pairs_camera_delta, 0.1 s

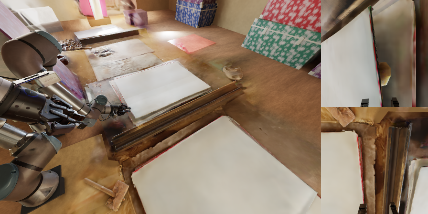R -263 48 380, 39 39 84, -51 -67 55, 30. L -289 24 1050, 73 2 68, -46 75 47, 30. Camera 845, 1 -65 -76

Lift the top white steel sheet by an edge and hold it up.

R: grip=-1 | L: position x=+2 y=+1 z=-1
